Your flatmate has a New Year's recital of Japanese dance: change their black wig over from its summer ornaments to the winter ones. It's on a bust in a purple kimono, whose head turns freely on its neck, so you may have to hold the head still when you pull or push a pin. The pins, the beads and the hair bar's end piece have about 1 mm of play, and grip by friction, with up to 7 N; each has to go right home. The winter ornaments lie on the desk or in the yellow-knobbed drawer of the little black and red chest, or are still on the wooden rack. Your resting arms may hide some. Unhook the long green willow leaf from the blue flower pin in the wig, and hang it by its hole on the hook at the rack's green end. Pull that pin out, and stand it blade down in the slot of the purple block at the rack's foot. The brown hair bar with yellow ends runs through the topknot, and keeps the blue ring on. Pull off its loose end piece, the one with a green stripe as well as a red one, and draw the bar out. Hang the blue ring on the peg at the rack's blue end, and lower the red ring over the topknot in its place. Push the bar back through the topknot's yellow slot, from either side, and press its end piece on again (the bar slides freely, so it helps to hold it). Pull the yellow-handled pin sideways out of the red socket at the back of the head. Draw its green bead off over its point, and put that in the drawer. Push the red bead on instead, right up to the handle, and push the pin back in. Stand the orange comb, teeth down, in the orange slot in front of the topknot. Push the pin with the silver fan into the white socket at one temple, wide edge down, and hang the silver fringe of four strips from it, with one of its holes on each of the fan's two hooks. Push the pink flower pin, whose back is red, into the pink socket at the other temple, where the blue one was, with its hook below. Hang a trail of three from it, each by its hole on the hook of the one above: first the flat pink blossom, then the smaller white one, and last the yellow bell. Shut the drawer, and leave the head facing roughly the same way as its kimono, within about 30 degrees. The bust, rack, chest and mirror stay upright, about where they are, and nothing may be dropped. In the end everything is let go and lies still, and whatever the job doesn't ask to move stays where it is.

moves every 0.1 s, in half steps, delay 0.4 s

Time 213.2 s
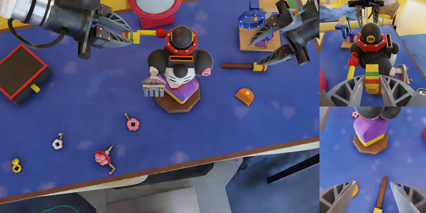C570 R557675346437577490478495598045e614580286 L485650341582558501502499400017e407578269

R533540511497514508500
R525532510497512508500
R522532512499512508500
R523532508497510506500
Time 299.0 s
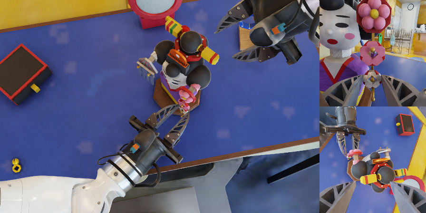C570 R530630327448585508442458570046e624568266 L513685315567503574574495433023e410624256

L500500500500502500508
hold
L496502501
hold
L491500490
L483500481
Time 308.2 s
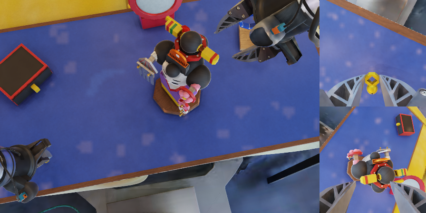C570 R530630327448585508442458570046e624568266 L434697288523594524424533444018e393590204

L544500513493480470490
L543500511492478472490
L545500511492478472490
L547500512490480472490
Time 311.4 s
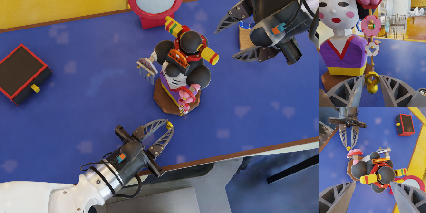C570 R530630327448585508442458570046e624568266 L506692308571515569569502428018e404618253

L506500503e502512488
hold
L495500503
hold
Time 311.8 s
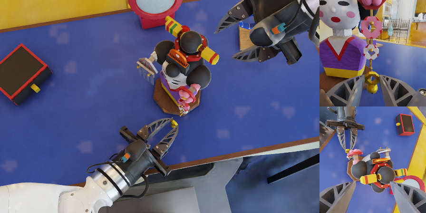C570 R530630327448585508442458570046e624568266 L508692309569512571572497431018e406621253

hold
L501500506501498504490
L504500511501498506490
L507496509501498504490
L508496511501498504490
L510496512501498506490
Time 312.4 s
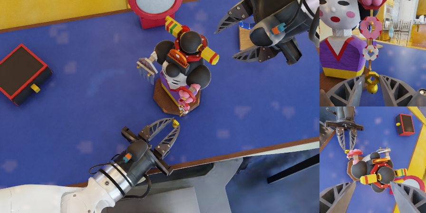C570 R530630327448585508442458570046e624568266 L509692310568512572573496432018e407623252

L508496511
L507496505
L504498503
hold
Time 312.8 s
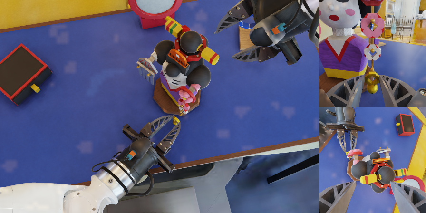C570 R530630327448585508442458570046e624568266 L509692312566515573574500433018e407623253

hold
L505498505500500502490
L508498511
L512494512
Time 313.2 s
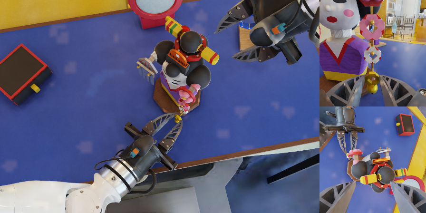C570 R530630327448585508442458570046e624568266 L510692313566515574575501433018e407623253

L513496510
L511500510
L509500510
L505504507
L504506503
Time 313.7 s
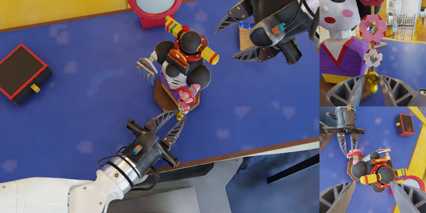C570 R530630327448585508442458570046e624568266 L512692315565516574575501434018e408623255

L502504500
hold
hold
hold
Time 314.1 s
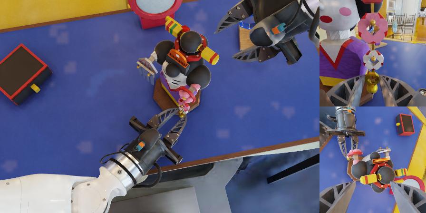C570 R530630327448585508442458570046e624568266 L513692316566516574575501433018e409623256

L502500498500500502514
L502500500500500502511
L500500500500500500508
hold
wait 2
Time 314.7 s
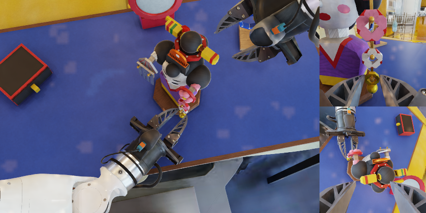C570 R530630327448585508442458570046e624568266 L513693316566516574575502433024e409624256

L495498491
L488496484
L476498476
L469496468
L464496462
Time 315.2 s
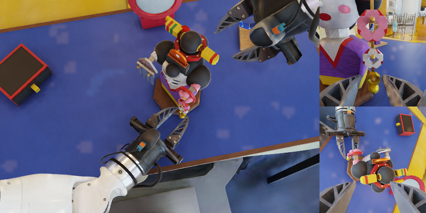C570 R530630327448585508442458570046e624568266 L513693316566516574574502433028e409623255

L466494462
L471496469
L485498483
L486498486
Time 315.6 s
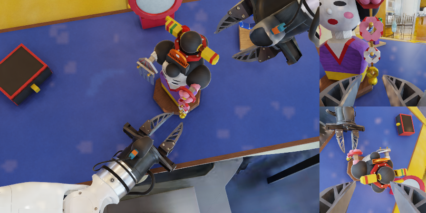C570 R530630327448585508442458570046e624568266 L509691311566516574574502433028e406621252

L485496483
L483500483
L486500486
L488500486
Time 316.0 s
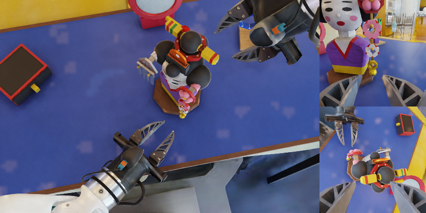C570 R530630327448585508442458570046e624568266 L504690306566516574574502433028e402619248

L488500488
L488498488
L488498488
L493500491
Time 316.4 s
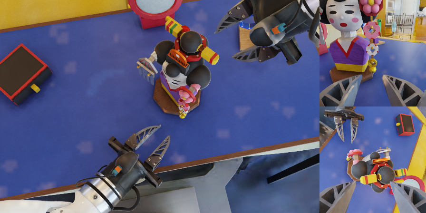C570 R530630327448585508442458570046e624568266 L502690303566516574574502433028e401617246

L497502495
hold
hold
hold
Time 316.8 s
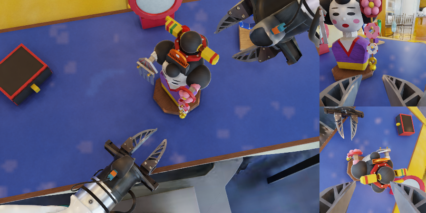C570 R530630327448585508442458570046e624568266 L500689301566516574574502433028e400616244

hold
hold
hold
hold
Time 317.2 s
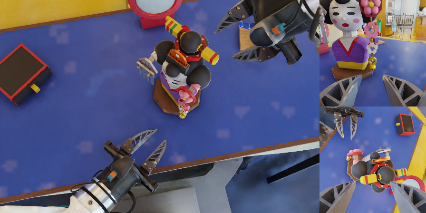C570 R530630327448585508442458570046e624568266 L500689301566516574574502433028e400616244

hold
hold
hold
hold
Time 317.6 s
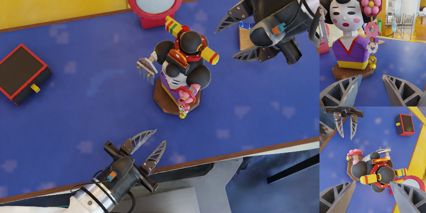C570 R530630327448585508442458570046e624568266 L499689300566516574575502433028e400616244

hold
hold
hold
hold
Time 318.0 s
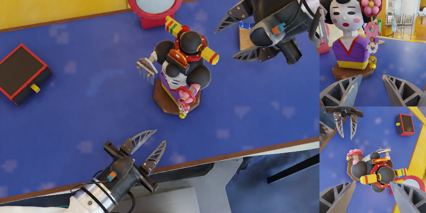C570 R530630327448585508442458570046e624568266 L499689300566516574575502433028e400616244

done
